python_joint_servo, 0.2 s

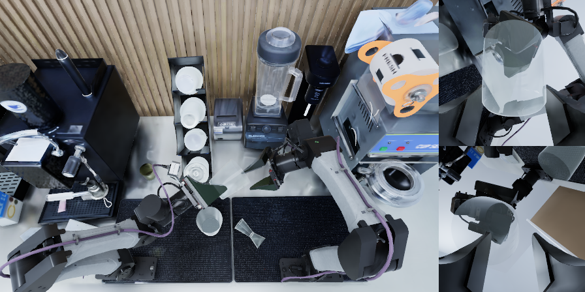R joints 12 82 73 -65 -55 59, 219 -103 269, -2 83 -56, -63 -44 -64, 51. L joints -55 68 20 58 -1 -64, 189 -13 271, 57 -80 19, -45 -11 88, 73. Camera -96 -33 920, 55 3 -83, 1 -100 -3
right.servo_j([0.212, 1.429, 1.272, -1.135, -0.952, 1.031])
right.gripper.move(0.051)
left.servo_j([-0.961, 1.178, 0.356, 1.014, -0.011, -1.118])
left.gripper.move(0.073)

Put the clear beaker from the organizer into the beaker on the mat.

right.servo_j([0.269, 1.411, 1.192, -1.039, -0.943, 1.131])
right.gripper.move(0.052)
left.servo_j([-0.960, 1.175, 0.357, 1.005, -0.008, -1.117])
left.gripper.move(0.058)
